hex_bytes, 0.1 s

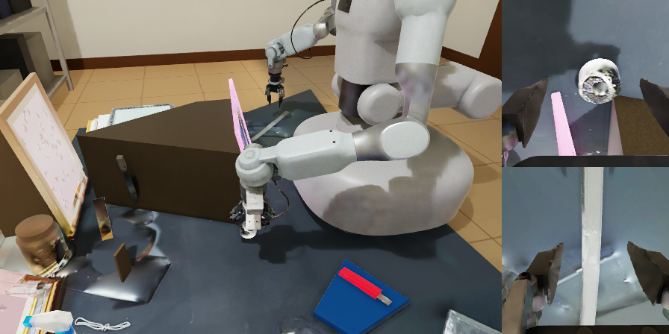R 130 711 1735, 4 100 6, 87 0 -49, 56. L 5 748 812, -1 96 30, -100 -1 -2, 80. Camera 818, 0 54 84, 100 0 0

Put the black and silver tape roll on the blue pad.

8008008008008008006517ED81D81080880182A1B4
